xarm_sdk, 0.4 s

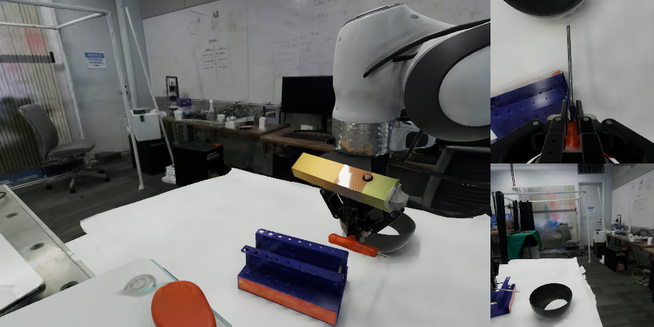R 488 118 130, 1 -12 -99, -100 -2 -1, 12. Camera 317 522 407, 71 -63 -32, -67 -74 -3
arm.set_servo_cartesian([487.9, 117.9, 129.8, -179.6, -7.0, -89.1])
arm.set_gripper_position(118)

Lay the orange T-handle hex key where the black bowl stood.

arm.set_servo_cartesian([449.5, 83.0, 93.4, -175.7, -15.5, -89.0])
arm.set_gripper_position(2)
